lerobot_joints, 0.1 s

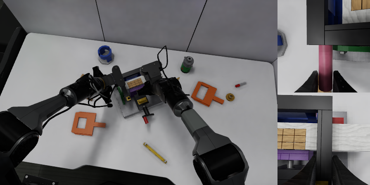R joints 32 124 -91 0 33 -2, 457 -35 98, 42 27 -87, 53 -85 -1, 18. L joints -26 114 -74 21 29 20, 438 142 80, 45 -3 -89, -79 -49 -38, 18. Camera 101 -46 870, 38 6 -92, 16 -99 0
{"right_j1.pos": 32.3, "right_j2.pos": 123.5, "right_j3.pos": -90.9, "right_j4.pos": 0.3, "right_j5.pos": 32.5, "right_j6.pos": -1.9, "right_grip.pos": 18, "left_j1.pos": -26.0, "left_j2.pos": 114.1, "left_j3.pos": -73.8, "left_j4.pos": 21.1, "left_j5.pos": 28.6, "left_j6.pos": 20.1, "left_grip.pos": 18}

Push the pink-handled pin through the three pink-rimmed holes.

{"right_j1.pos": 32.5, "right_j2.pos": 123.7, "right_j3.pos": -91.8, "right_j4.pos": 0.2, "right_j5.pos": 33.5, "right_j6.pos": -1.3, "right_grip.pos": 0, "left_j1.pos": -26.0, "left_j2.pos": 114.1, "left_j3.pos": -73.8, "left_j4.pos": 21.2, "left_j5.pos": 28.6, "left_j6.pos": 20.1, "left_grip.pos": 32}
